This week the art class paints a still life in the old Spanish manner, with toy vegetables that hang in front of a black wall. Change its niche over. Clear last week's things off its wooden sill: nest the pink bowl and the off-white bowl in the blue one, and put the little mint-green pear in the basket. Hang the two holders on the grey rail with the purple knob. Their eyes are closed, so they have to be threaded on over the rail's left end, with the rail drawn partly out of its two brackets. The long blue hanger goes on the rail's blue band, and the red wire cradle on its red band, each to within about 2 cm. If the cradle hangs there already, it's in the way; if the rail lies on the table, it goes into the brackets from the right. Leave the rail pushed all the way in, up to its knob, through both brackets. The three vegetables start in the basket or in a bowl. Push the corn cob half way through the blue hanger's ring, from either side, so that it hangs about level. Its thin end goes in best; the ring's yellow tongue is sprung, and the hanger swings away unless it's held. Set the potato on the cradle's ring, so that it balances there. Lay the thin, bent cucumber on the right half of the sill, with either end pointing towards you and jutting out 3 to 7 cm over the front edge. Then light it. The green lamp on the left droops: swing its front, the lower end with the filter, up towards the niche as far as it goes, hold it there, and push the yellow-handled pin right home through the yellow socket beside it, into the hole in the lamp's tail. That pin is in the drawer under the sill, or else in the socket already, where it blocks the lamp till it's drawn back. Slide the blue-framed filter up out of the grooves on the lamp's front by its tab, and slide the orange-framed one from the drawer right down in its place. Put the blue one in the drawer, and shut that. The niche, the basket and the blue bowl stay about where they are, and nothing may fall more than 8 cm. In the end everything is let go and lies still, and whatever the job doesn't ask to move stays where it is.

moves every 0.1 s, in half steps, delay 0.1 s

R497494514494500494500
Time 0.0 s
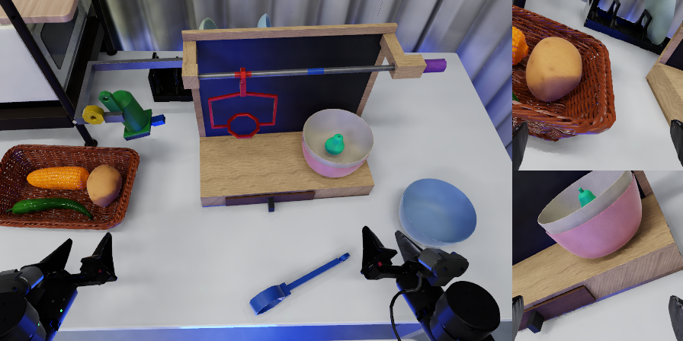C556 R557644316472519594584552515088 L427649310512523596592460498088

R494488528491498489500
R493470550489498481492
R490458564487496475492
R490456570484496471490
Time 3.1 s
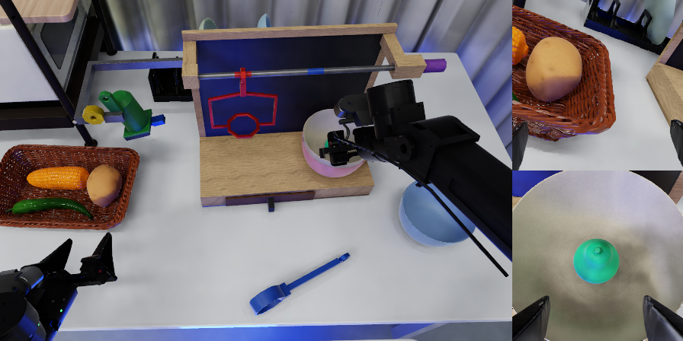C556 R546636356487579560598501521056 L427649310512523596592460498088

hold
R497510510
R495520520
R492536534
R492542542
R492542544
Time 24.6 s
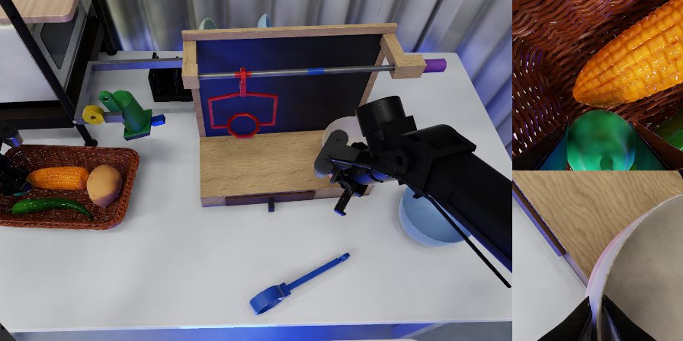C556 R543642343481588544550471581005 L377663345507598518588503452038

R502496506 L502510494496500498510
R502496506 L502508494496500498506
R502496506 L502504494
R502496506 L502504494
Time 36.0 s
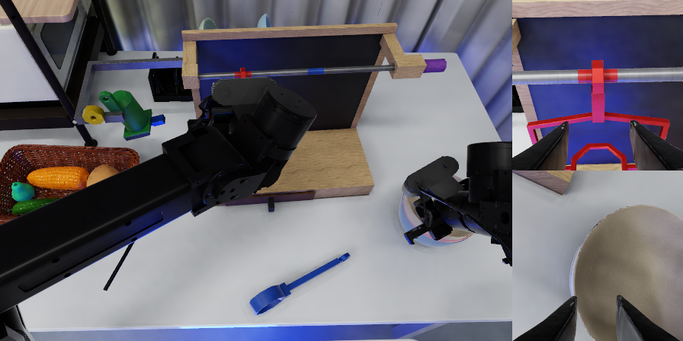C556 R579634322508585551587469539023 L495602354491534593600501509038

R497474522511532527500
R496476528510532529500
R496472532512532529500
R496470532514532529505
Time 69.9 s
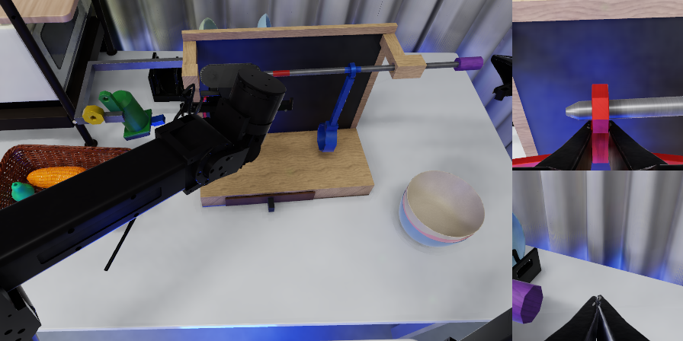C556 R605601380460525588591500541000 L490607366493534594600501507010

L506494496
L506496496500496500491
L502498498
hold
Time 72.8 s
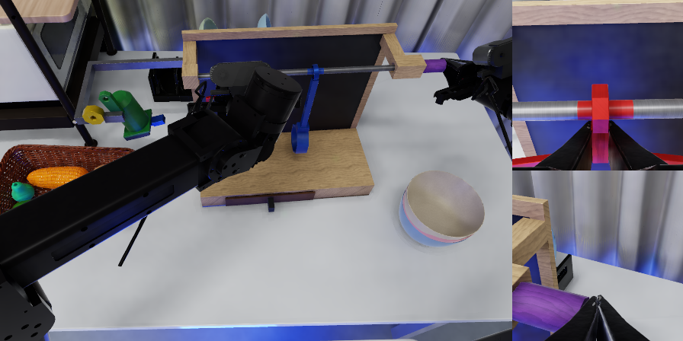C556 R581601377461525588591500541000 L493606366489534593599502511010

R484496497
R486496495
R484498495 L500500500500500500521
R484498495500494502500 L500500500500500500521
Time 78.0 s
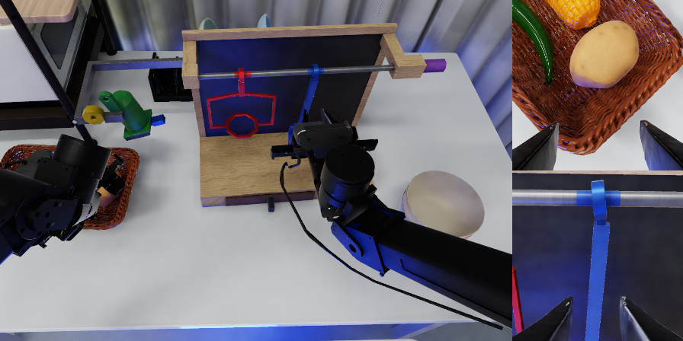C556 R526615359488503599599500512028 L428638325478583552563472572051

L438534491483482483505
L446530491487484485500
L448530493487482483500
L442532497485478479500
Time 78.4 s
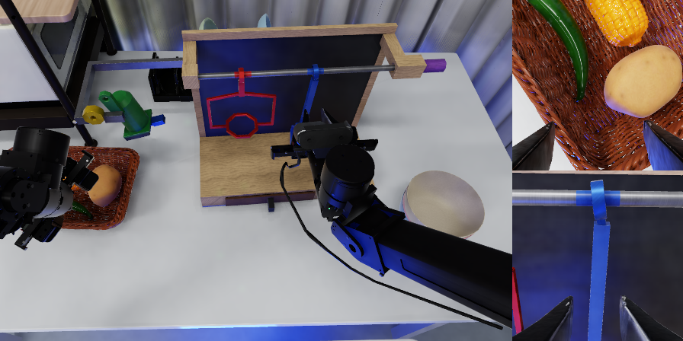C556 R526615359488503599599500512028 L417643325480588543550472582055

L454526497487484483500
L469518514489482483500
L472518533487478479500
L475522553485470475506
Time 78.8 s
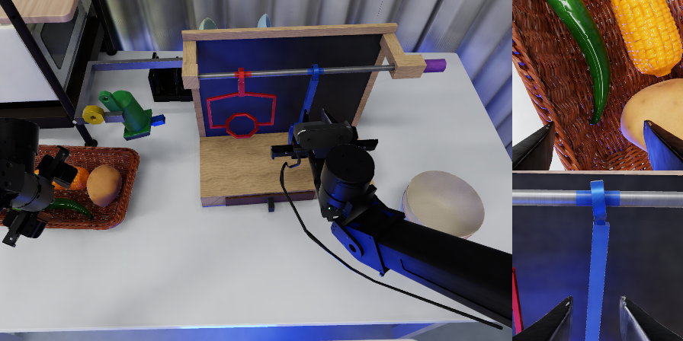C556 R526615359488503599599500512028 L409647328485593534536473589055

L489520555485470475506
L500512538489478481500
L500510528489482485500
L499508526489482487500
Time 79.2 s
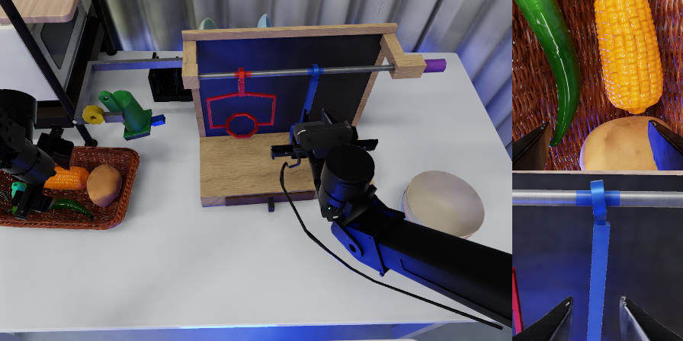C556 R526615359488503599599500512028 L406650338491596527519475595061

L497510524491484487500
L499510516491486489500
L499506510492490492500
L502506506492492492500
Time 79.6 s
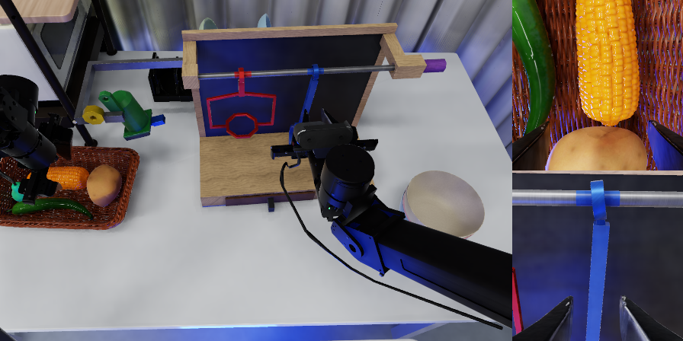C556 R526615359488503599599500512028 L405651345495597523507477597061

L500506502492492492500
L500508502492492494500
L500508502492492494500
L500506504492494494500
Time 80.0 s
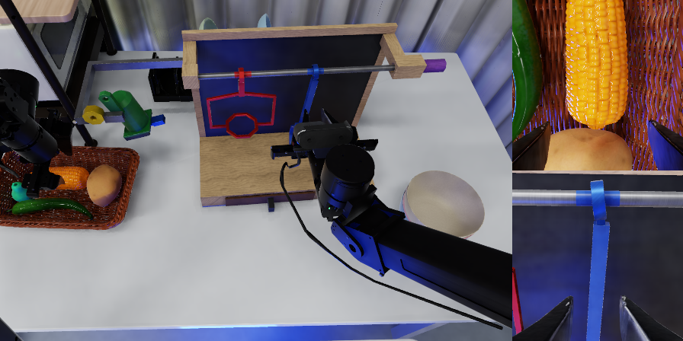C556 R526615359488503599599500512028 L405651348497598521502479598061

L502506500492494494500
L502506494494496496500
L503504488494498498500
L501504488
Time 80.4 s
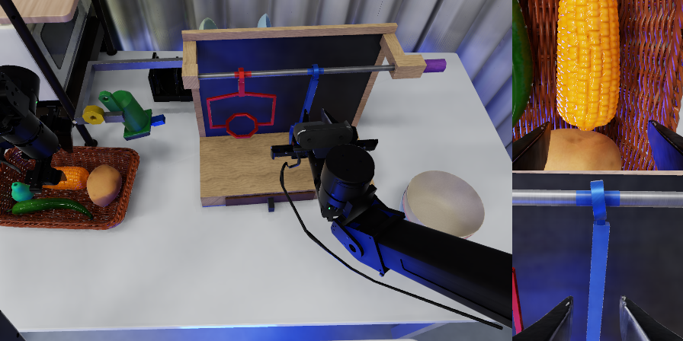C556 R526615359488503599599500512028 L405651350499598520499480598061

L501504488
L501504490
L501504490
L501504490
L501504488
L503504488
L501502490
L500502492
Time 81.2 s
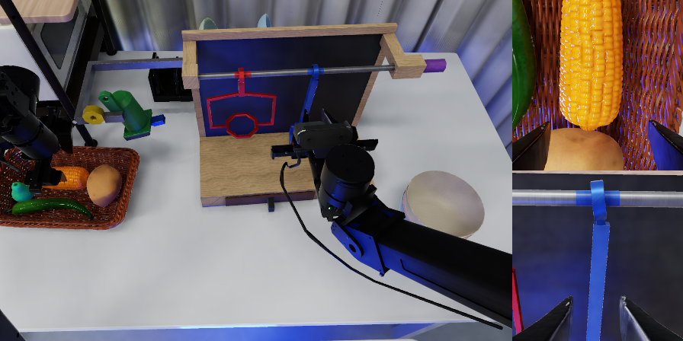C556 R526615359488503599599500512028 L405652350499598519498481598061

L500504492
L500502492
L500502492
L500502492
L500502492
L500502492
L502502494
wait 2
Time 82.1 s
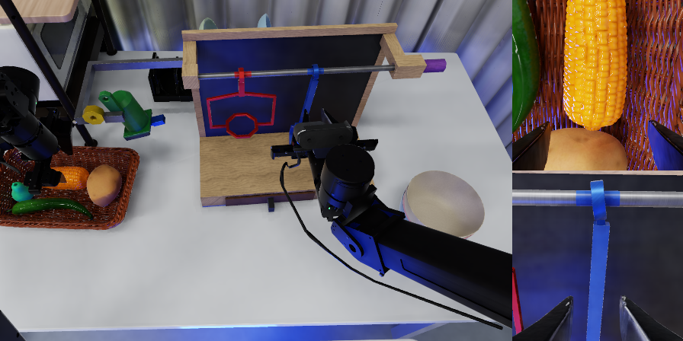C556 R526615359488503599599500512028 L405652349499598518498482598061

hold
R499500512 L502516500500502500500
R499500524 L502532502498504498500
R498500534 L502546508
R494500538 L499554510500504500500
R494500536 L499548510
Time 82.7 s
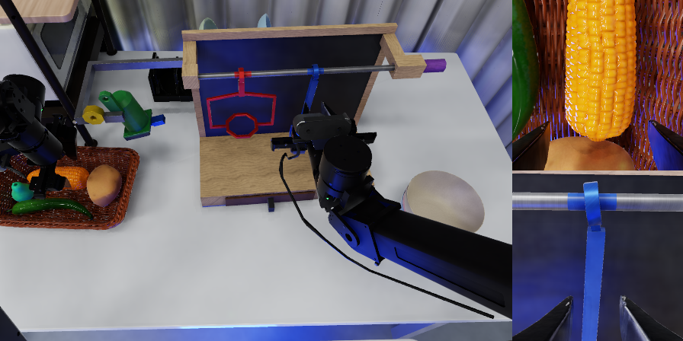C556 R526615364490503599599500510028 L405658349500599517499483599061

R492500530 L499540512
R493500522 L499528510
R495502518 L500522508
R495502510500498500472 L500514506502502500473
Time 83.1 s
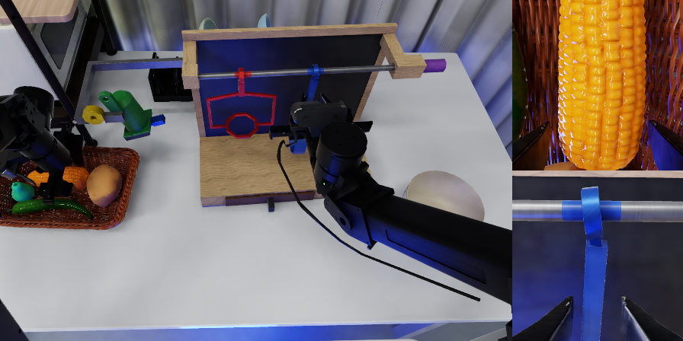C556 R526615369489503599599500511028 L405664350500599517500483599061

R498502504500498500472 L500508504502502500473
R496500500500498500484 L500504502500502500484
R498500500500498500489 L500504500500502500488
R498500500500498500489 L500504500500502500489
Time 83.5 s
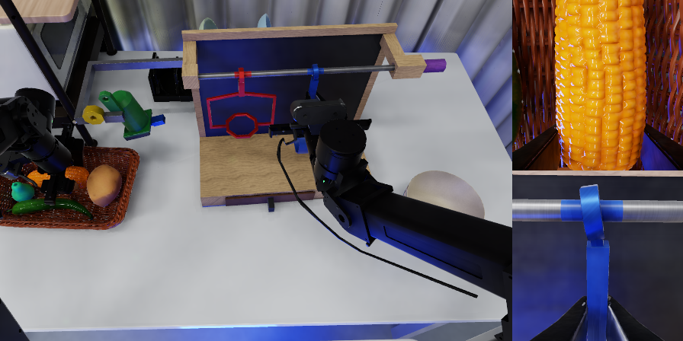C556 R525615370489503599599500511011 L405665351500598518500482598046

R498500500500498500489 L500504500500502500489
hold
hold
L500478498
L500454496
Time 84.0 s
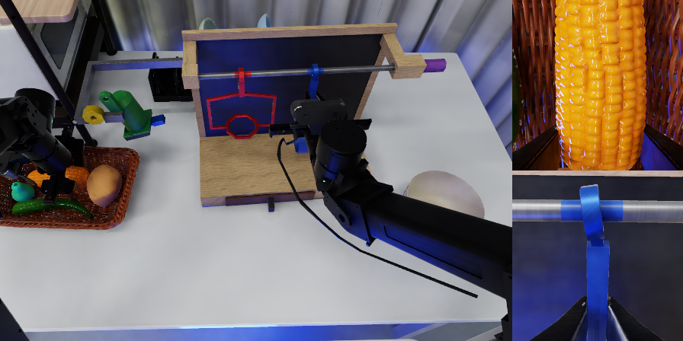C556 R525615370489503599599500511011 L405665351500598518501482598046

R498502498496500498490 L500428492500502502490
R498502496494500498490 L503416490502504504490
R500502496492500498490 L503432488
R500502492486500499490 L507452478502514508490
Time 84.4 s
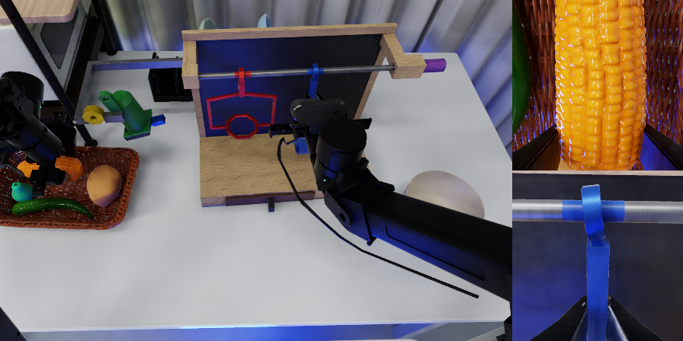C556 R525615370488505599599500512011 L406653350501598519502481598046

R501502490482500499490 L510464472503524514490
R501502488478500499490 L516472467507534518490
R499502488478500497490 L516480465509538521490
R499502486478500497490 L516484467511538523490
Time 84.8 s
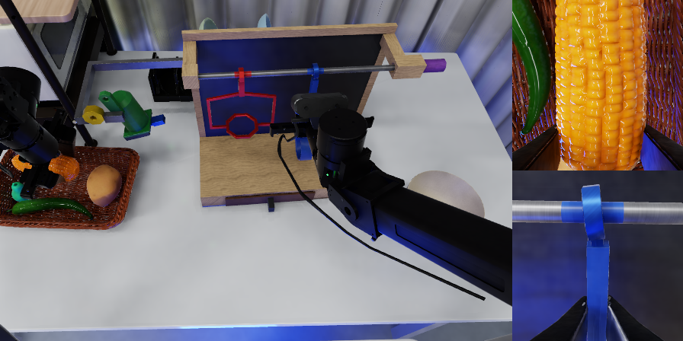C556 R525615369488516598599500512011 L408647344497598522519479596046

R501502486478500497490 L514484471511538523490
R501502488482500499490 L516484473511540523490
R501502490484500499490 L516484473511540523490
R500500494492500500490 L516482473513538525490
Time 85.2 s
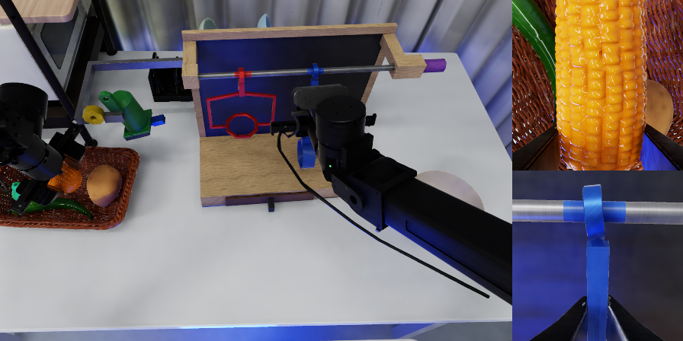C556 R526615367489528595599500512011 L412646337492596528544478587046

L516482471513538525490
L516482471513538525490
L516482473511538525490
L516480473513536527490
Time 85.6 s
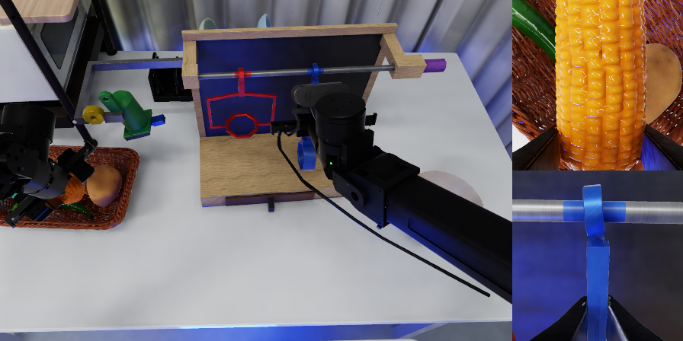C556 R526615366489530595599500512011 L415644331488593536564479574046

L518480471513536527490
L518480471513536527490
L519480475513536527490
L525482481513536527490
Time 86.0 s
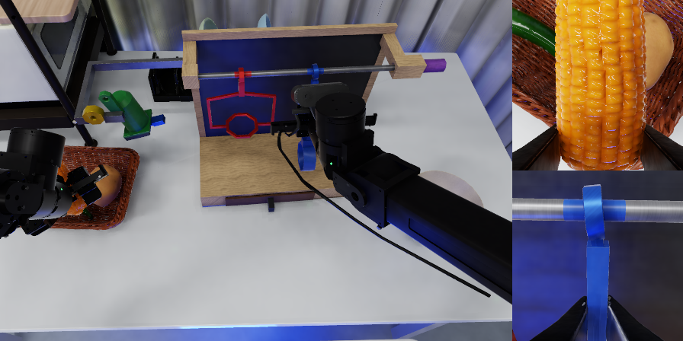C556 R526615366489530595599500512011 L420641323484588545584488553046

L531484490513536527490
L536486498513534527490
L540486502515532527490
L544484504515532527490
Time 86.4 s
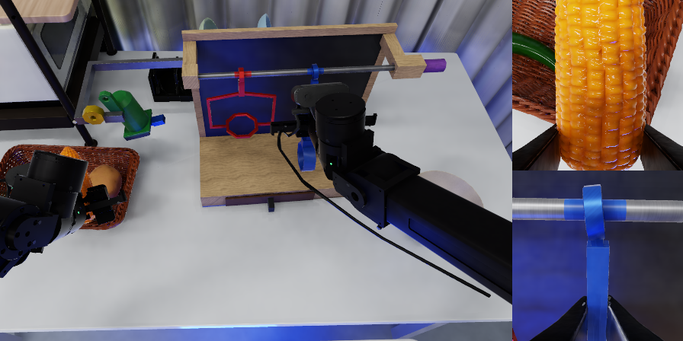C556 R526615366489530595599500512011 L426641320483583553595500531046

L546484507517532527490
L546484507516530529490
L546484505516530529490
L546484507516528529490
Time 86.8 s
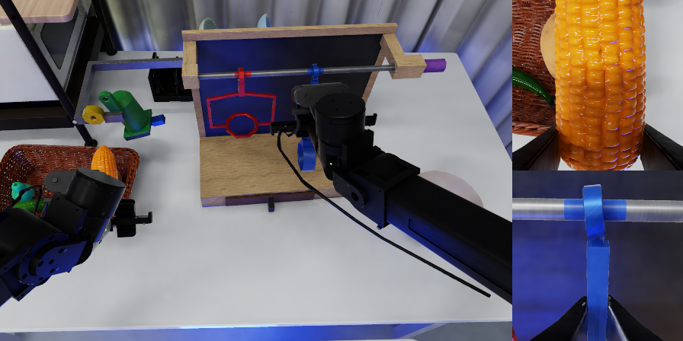C556 R526615366489530595599500512011 L436640320482576562598515510046

L546486507517528527490
L548484505517528527490
L550484505516528529490
L552484505516528529490
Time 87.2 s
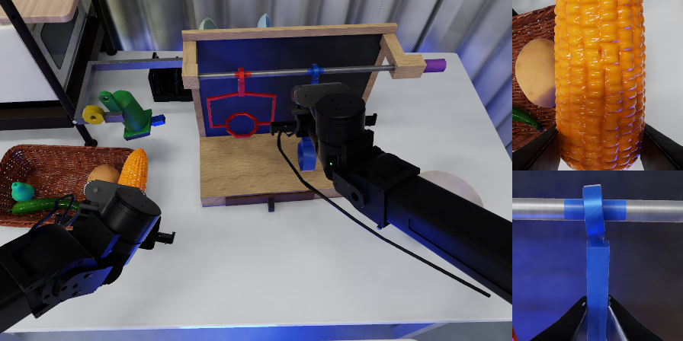C556 R526615366489530595599500512011 L445639319482568571594533492046

L552484505516526529490
L552482503516526529490
L554484503518526529490
L556484503518524529490
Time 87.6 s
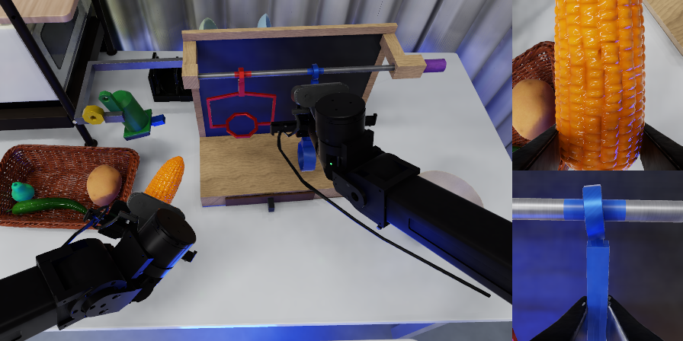C556 R526615366489530595599500512011 L455639319484560579582552477046

L556484503518524529490
L554484507518522531490
L553482513518522529490
L548488529518522531490
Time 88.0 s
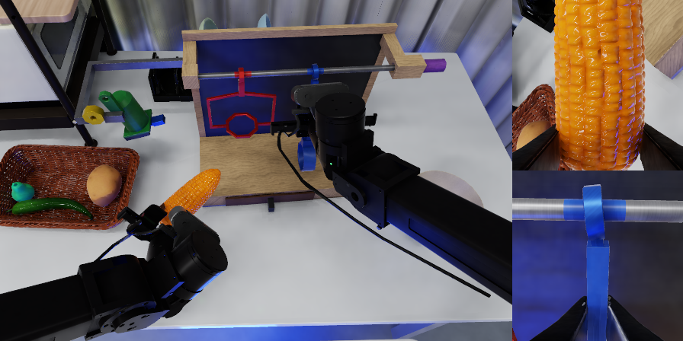C556 R526615366489530595599500512011 L465639319486550586564570469046

L544488540520522529490
L537494552520520531490
L535496558520518531490
L537496560520518531490
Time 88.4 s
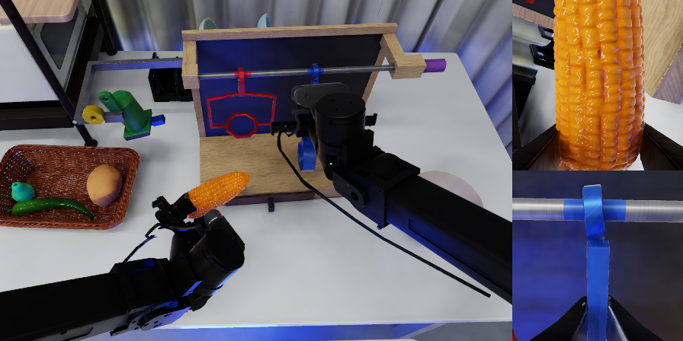C556 R526615366489530595599500512011 L472640326489540591542585468046

L537494560520520531490
L539494562520520531490
L541496564520518533490
L545494563518516529490
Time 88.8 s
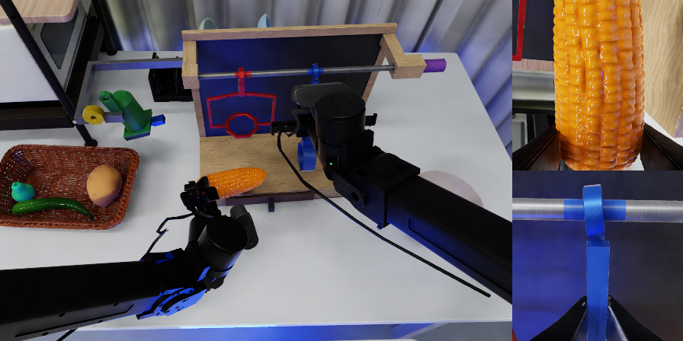C556 R526615366489530595599500512011 L477643336492530595520594472046

L543488558517514521490
L534484540513510511490
L528486532510506505490
L529486528508504498490
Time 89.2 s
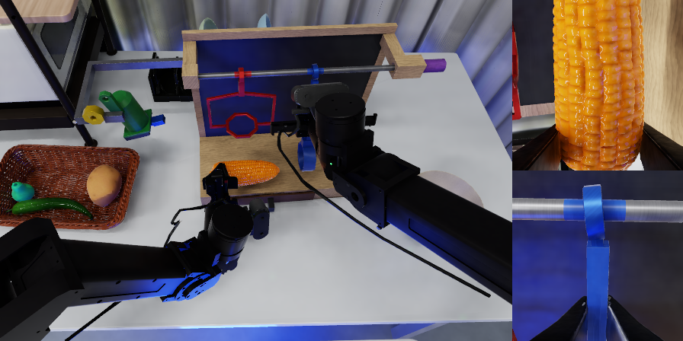C556 R526615366489530595599500512011 L484645346495521598499598479046

L527488527506504496490
L523488523506504496490
L519488517504502494490
L517488515504502494490
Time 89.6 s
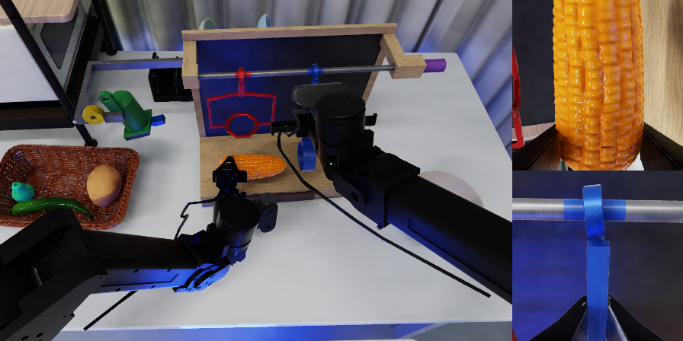C556 R526615366489530595599500512011 L487645350496520598496598480046

L517488515504500494490
L517492515502500494490
L517490515502500494490
L513492511502502494490
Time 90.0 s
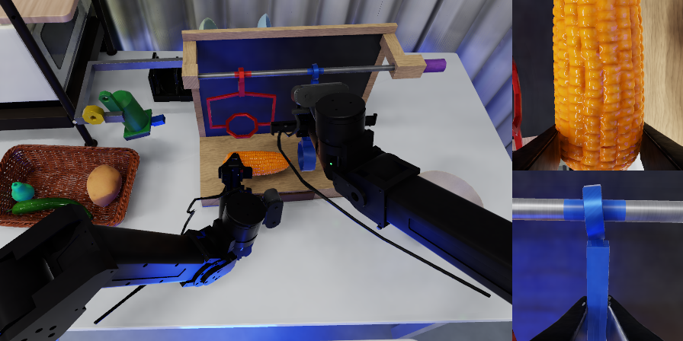C556 R526615366489530595599500512011 L490645353496519598496598481046

L510492507502502492490
L506490504504500492490
L506488504504500492490
L506488504504500492490
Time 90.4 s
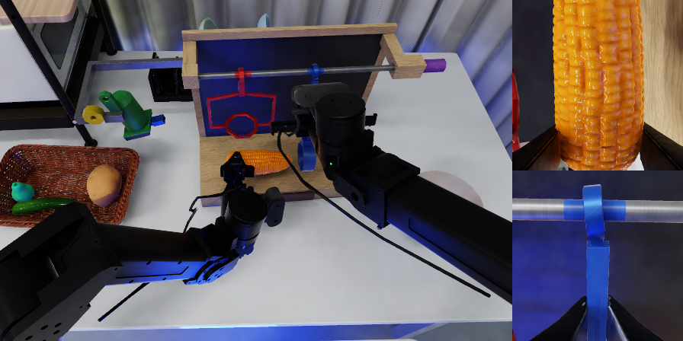C556 R526615366489530595599500512011 L490646353496520598496598480046

L508486502504502492490
L508486502504502492490
L506488502502500494490
L506488502502500494490
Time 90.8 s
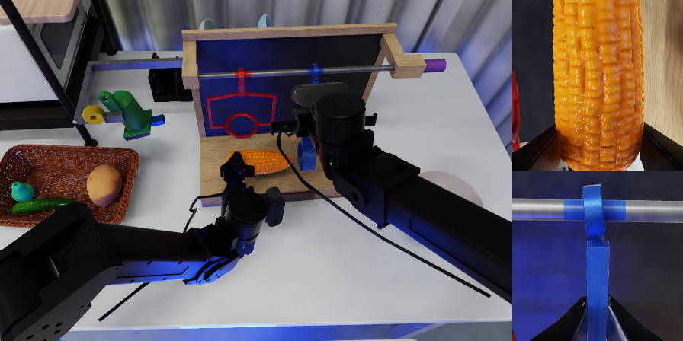C556 R526615366489530595599500512011 L491646353496519598496598481046

L506488502502500494490
L506486502504502492490
L506486502504502492490
L506486502504500492490
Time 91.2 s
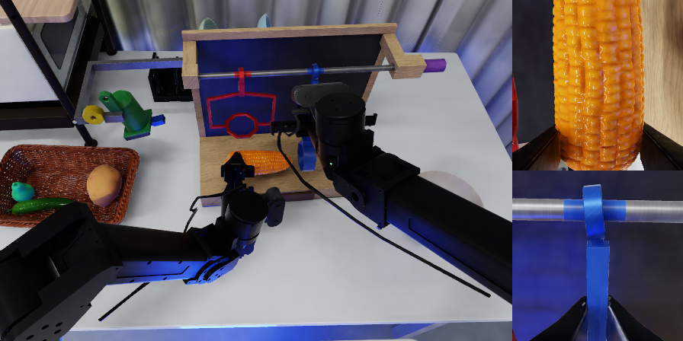C556 R526615366489530595599500512011 L491646353496520598496598480046

L506488502504500492490
L506488502502500492490
L510484503505502490490
L514478503505502488490
L518478501507504488490
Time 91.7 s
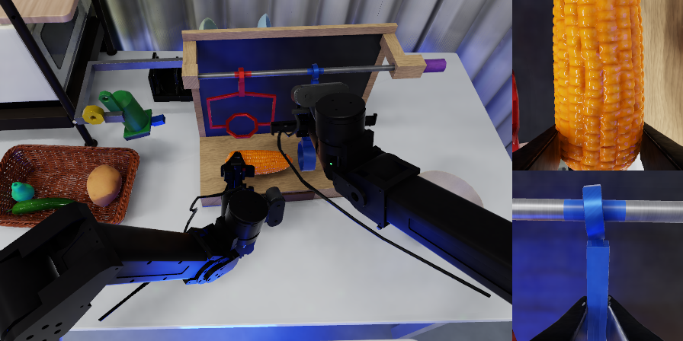C556 R526615366489530595599500512011 L491646353496519598496598480046

L520478501505504488490
L524482499505504490490
L528484500505504490490
L534488502502502492490
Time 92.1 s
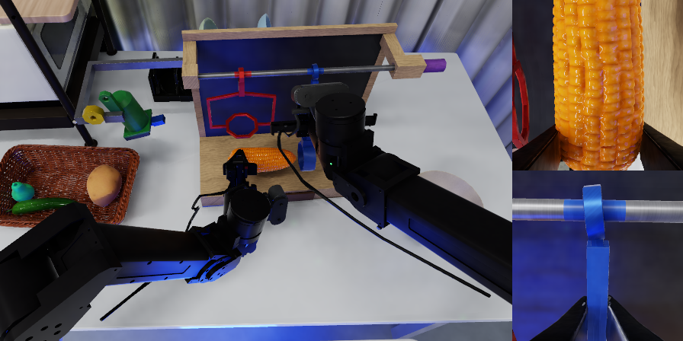C556 R526615366489530595599500512011 L493644354497518598498598482046

L542488504502502492490
L546488505502500492490
L546490505502498492490
L544490504502498494490
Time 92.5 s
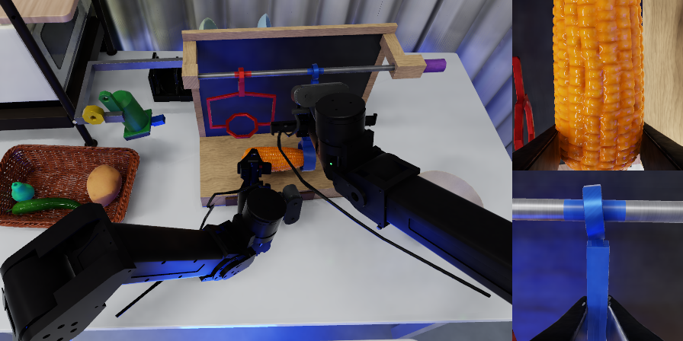C556 R526615366489530595599500512011 L500644354499518598499598482046

L542490504502498494490
L538492504502500494490
L536492504502500492490
L534492504502500494490
